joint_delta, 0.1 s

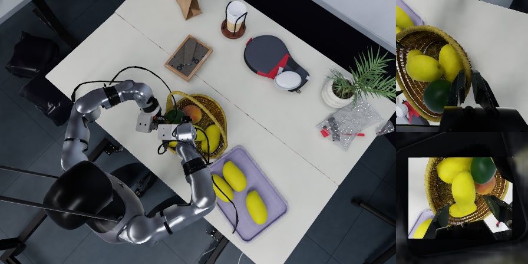R joints -93 -41 73 2 0 19 74, 324 -17 123, 22 15 -96, 74 62 27, 75. L joints -77 54 -69 27 -13 -47 -75, 284 86 74, -13 -43 -89, -44 83 -34, 11. Camera 146 -216 1075, 20 18 -96, 65 -76 0

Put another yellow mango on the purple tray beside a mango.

R503499503503495498498501 L500500500500500500500489
